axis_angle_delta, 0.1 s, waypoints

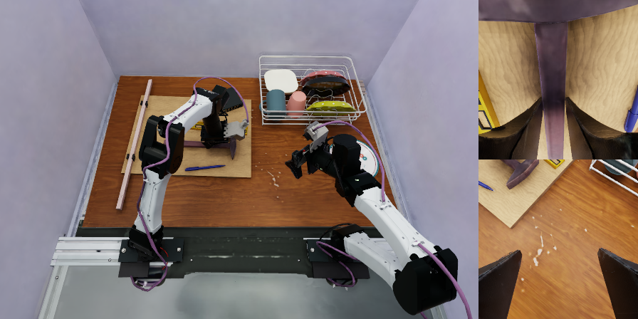R 271 -164 167, 70 56 -43, 63 -78 0, 86. L 397 135 31, -3 -15 -99, -100 4 3, 24. Camera -184 51 936, 49 -3 -87, 0 -100 3

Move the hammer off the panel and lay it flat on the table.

right position: 0.1 0.0 0.0; rotation: -0.94 0.09 -0.32 0.3
left position: -0.5 0.0 3.1; rotation: -0.72 -0.48 0.50 0.5; gripper: 0.0
